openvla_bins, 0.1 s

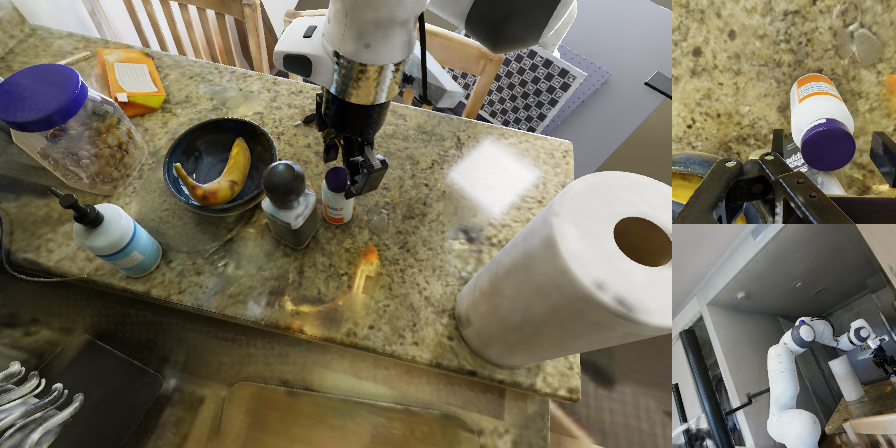R 7 -71 526, -11 49 86, 45 80 -40, 66. Camera 545, 0 -45 -89

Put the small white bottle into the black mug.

128 128 128 128 128 128 76
